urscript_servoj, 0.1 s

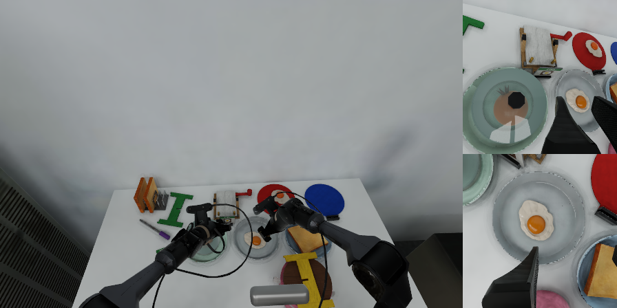R joints 31 102 -72 -3 48 0, 340 -96 113, 25 11 -96, 55 -83 5, 90. L joints -31 82 -47 8 14 -39, 338 106 167, 61 -33 -71, -12 -93 33, 36. Camera -101 59 959, 70 -2 -71, -5 -100 -2
servoj([0.5482, 1.7741, -1.2528, -0.0585, 0.8369, -0.0011]) # right
rq_move(26) # right
servoj([-0.5341, 1.4274, -0.8271, 0.1422, 0.2374, -0.6739]) # left
rq_move(162) # left

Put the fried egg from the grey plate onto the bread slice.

servoj([0.5856, 1.8915, -1.3561, -0.0242, 0.8800, -0.0558]) # right
rq_move(28) # right
servoj([-0.4363, 1.3826, -0.7353, 0.1683, 0.1230, -0.5992]) # left
rq_move(165) # left
